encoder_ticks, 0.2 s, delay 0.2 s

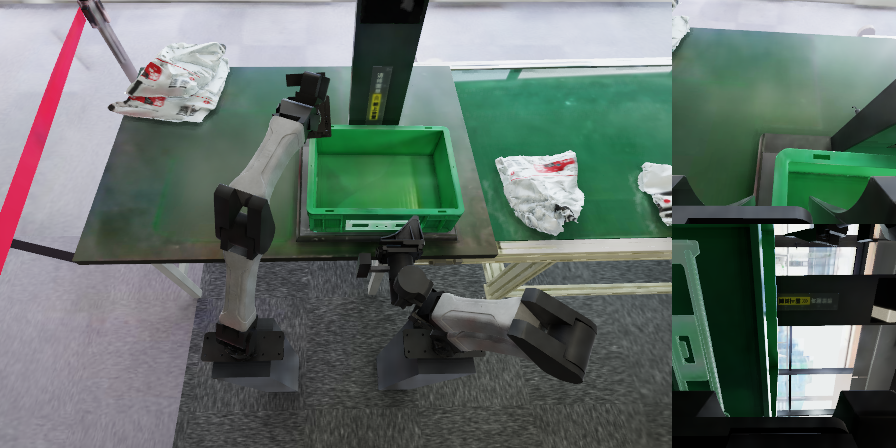R joints 56 61 3 59 56 -90, 252 -172 168, 100 -1 1, -1 -1 100, 34. L joints -22 124 123 -45 -15 -18, 524 77 186, 72 0 -69, 4 -100 4, 52. Camera -140 34 914, 47 -2 -88, -2 -100 1
2687,2742,2085,2717,2691,1022,34,1802,3456,3449,1535,1872,1841,52

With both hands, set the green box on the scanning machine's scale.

2731,2739,2076,2699,2708,1027,34,1787,3423,3471,1468,1858,1836,52
